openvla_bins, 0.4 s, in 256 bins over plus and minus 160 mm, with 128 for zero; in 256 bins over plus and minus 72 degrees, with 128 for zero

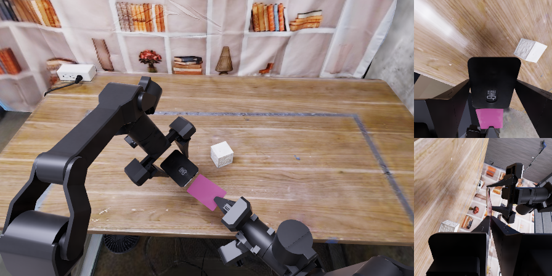R 28 145 567, -69 -50 53, -26 -51 -82, 0. L -82 69 634, 38 58 72, 69 -70 20, 60. Camera 644, 0 -68 -73

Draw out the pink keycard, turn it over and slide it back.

127 126 129 128 128 128 0 128 128 128 128 128 128 59
